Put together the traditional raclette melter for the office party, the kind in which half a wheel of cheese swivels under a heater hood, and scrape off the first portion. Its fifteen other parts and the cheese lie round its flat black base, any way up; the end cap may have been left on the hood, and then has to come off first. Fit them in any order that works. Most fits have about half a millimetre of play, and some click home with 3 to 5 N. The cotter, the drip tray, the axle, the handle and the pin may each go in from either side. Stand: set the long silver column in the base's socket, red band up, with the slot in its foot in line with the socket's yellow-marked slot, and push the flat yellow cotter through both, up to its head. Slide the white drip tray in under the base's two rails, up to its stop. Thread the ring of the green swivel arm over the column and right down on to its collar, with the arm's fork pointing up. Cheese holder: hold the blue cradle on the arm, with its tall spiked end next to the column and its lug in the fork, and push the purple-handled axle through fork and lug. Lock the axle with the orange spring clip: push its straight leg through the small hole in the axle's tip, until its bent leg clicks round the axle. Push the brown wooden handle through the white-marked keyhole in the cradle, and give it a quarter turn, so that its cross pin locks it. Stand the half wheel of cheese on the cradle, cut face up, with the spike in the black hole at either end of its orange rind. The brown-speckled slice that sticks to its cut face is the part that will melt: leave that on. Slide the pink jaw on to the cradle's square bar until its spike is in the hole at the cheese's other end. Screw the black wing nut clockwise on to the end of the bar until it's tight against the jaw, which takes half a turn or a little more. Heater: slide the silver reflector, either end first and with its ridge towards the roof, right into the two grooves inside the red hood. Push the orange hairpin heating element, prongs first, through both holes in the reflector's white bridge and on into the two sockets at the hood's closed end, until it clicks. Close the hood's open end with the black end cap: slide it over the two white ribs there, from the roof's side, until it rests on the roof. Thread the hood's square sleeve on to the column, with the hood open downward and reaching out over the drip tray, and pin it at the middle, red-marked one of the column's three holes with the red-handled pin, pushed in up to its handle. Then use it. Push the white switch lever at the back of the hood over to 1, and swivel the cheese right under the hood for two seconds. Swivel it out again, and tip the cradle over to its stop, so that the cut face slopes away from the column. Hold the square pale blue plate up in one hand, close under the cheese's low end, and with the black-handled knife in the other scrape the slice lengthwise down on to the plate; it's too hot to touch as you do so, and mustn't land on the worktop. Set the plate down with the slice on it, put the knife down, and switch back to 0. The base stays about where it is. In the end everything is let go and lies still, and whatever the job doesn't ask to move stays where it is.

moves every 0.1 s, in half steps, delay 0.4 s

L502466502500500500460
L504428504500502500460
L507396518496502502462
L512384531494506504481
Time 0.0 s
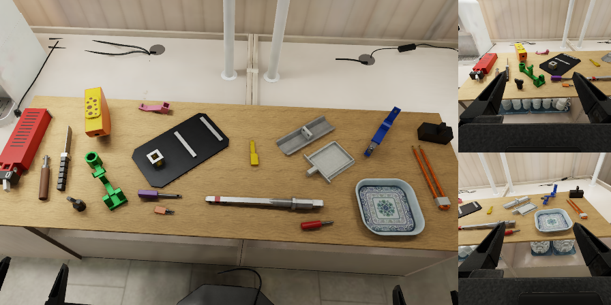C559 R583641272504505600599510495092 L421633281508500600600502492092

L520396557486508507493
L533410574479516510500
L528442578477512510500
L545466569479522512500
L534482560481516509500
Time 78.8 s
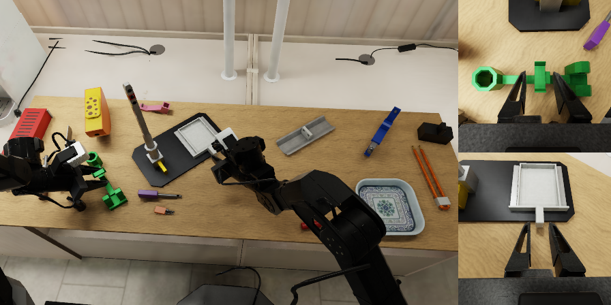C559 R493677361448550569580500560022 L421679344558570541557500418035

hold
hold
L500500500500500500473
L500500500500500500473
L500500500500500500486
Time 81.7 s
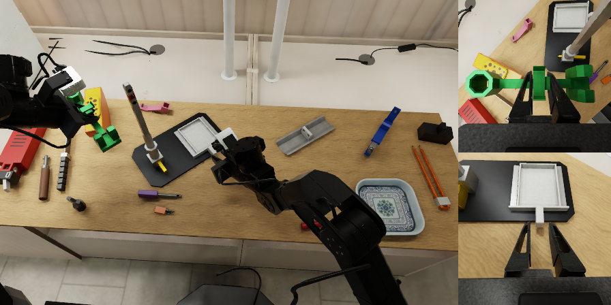C559 R493677361448550569580500560022 L429632362542573554566516427018

L562418474506506494490
L564434473501508492490
L564444469499508492490
L549458479499506492490
L547470479497506492490
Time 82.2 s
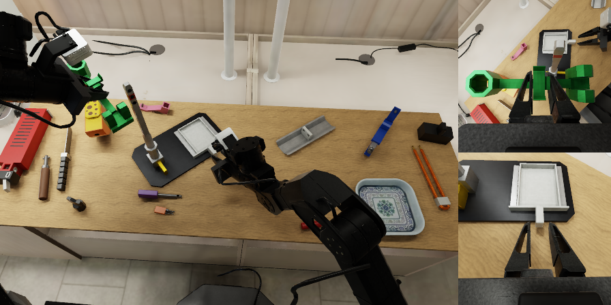C559 R493677361448550569580500560022 L442611357545570555565516426018

L547476481495506492490
L543478481497506492490
L533480486500506494490
L523484486500504496490
L523484488500504496490
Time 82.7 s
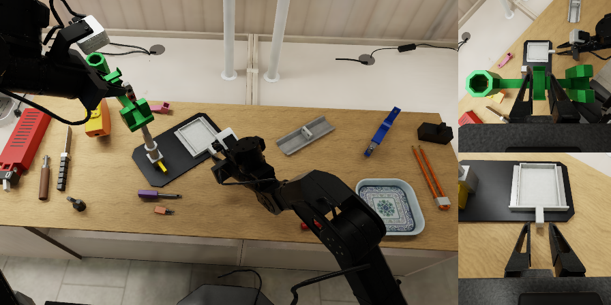C559 R493677361448550569580500560022 L455605351551571548563507423018

L521486488500504496490
L519486491500504494490
L515486491
L516486493502502496490
L517486491502504496490
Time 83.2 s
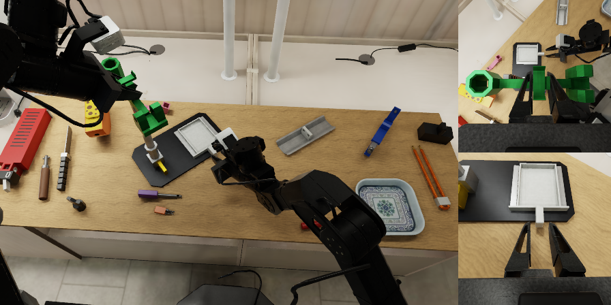C559 R493677361448550569580500560022 L460604348554572544561503421018

L514484493
L508486495
L504486498
L504486498
L504486498
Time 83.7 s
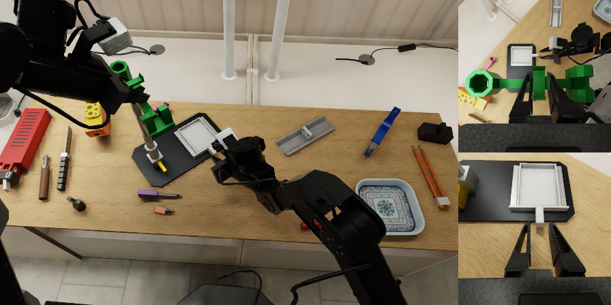C559 R493677361448550569580500560022 L464604347556572541560499420018

L502486498
L502486498
L500492498
hold
hold
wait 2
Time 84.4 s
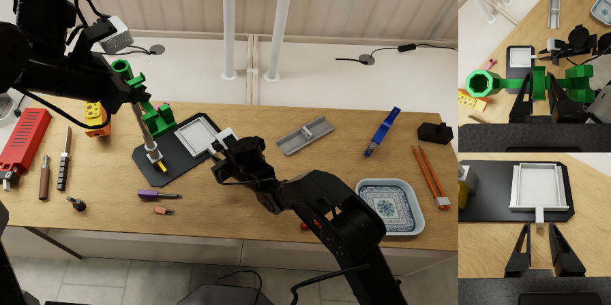C559 R493677361448550569580500560022 L465602346557571542559500419018

L500502502
L498504502500498500490
L498506500
L498506500
L498506500
L498506500
L498506500
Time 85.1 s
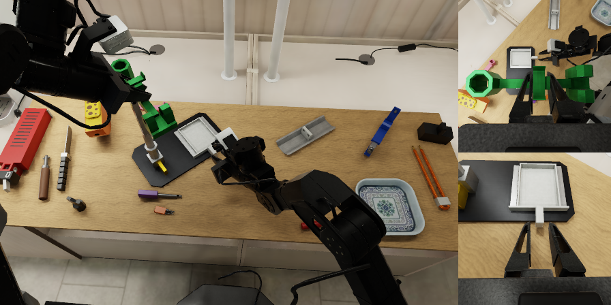C559 R493677361448550569580500560022 L465603346557570542559500420018

L500504502
L500506502
L498508500
L498510500
L498508500
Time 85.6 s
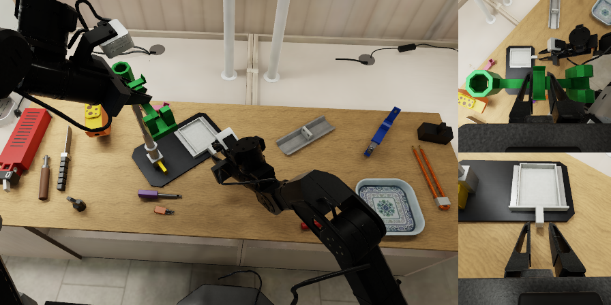C559 R493677361448550569580500560022 L465604346557570542560500420018

L498528500
L498550500
L498566498
L500568498
L500564498
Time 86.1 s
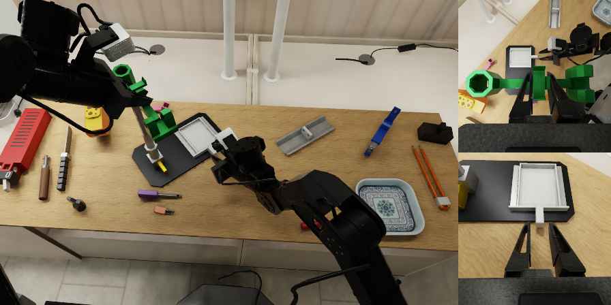C559 R493677361448550569580500560022 L465606347558569543560501420018

L500562496496500500490
L500562498
L500562498
L502562498
L502556498
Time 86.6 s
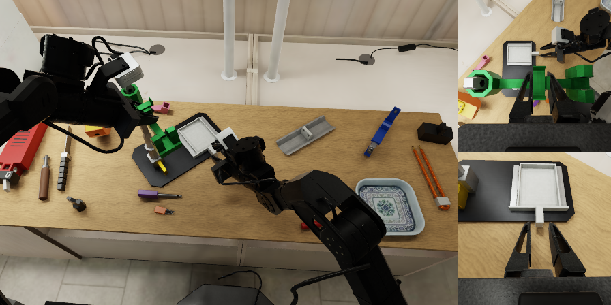C559 R493677361448550569580500560022 L465621347557570542560500420018

L500544498
L500538498
L500532500
L502530500
L500526500
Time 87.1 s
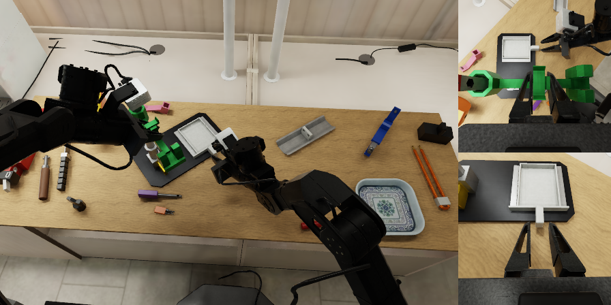C559 R493677361448550569580500560022 L465633346558570542560499420018

L500522500496500500490
L500518500
L500518500
L500518500
L500516500
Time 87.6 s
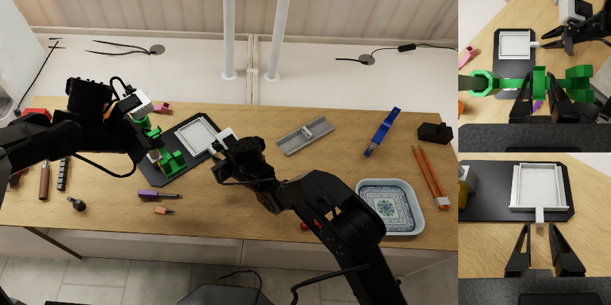C559 R493677361448550569580500560022 L465640346558570542560499420018

L500510500
L500504500
hold
hold
L498504502
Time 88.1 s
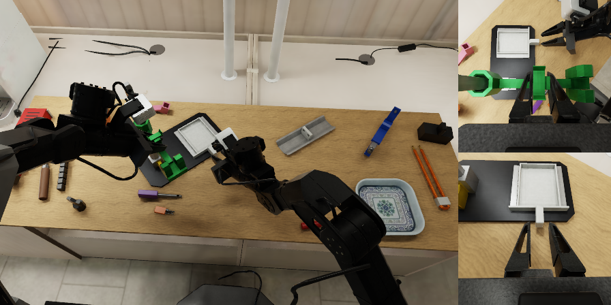C559 R493677361448550569580500560022 L465643346558571541560498420018

L496506504
L498508502
L500508502
L498510500
L498510500
L500510498
L504510498
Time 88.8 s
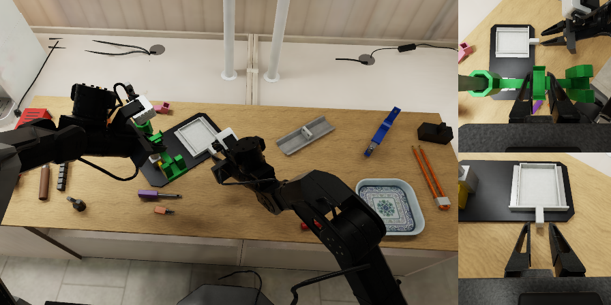C559 R493677361448550569580500560022 L465644346558571541560498420018

L502514500
L500516500
L500518500
L500518500
L500518500
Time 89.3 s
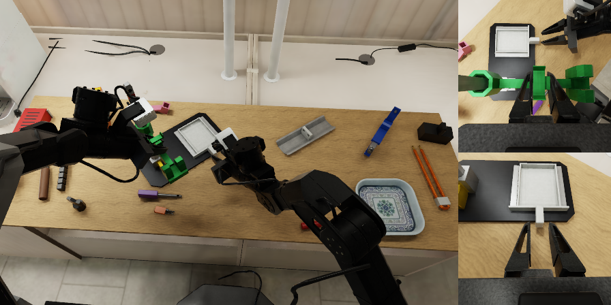C559 R493677361448550569580500560022 L465646346558571541560498420018

L500516498
L500516500
L500516500
L500518500
L500518498
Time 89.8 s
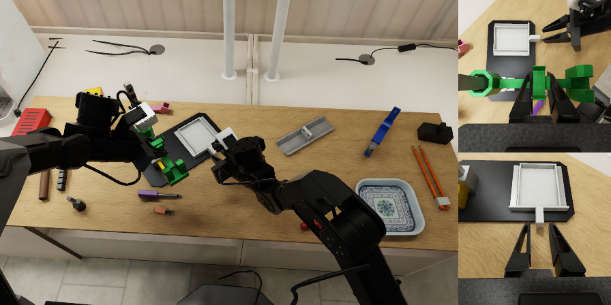C559 R493677361448550569580500560022 L465650346558571541560498420018

L500516498
L500518496
L500514498
L500514498
L500516498
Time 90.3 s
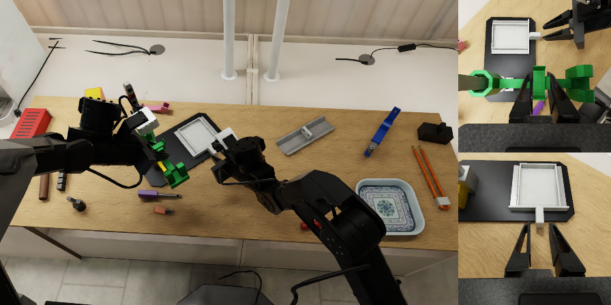C559 R493677361448550569580500560022 L465653346558571541560498420018

L500518498
L500518498
L500520498
L500516498
L500514498
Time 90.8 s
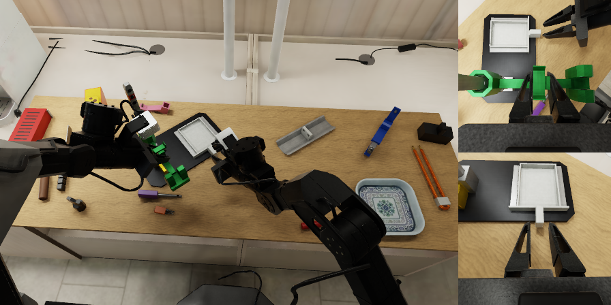C559 R493677361448550569580500560022 L465656346558570541560498420018

L500512498
L500512498
L500512498
L500510498
L500510496
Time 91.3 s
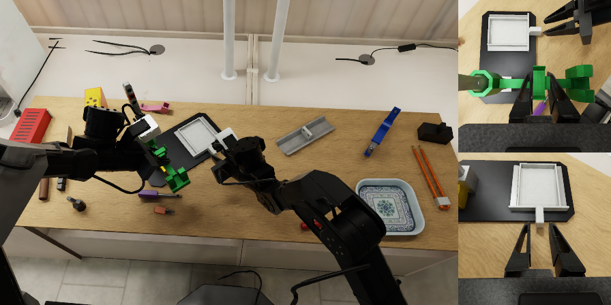C559 R493677361448550569580500560022 L465658346558570541560498420018

L500508496
L500508496
L500508496
L500508496
L500508496
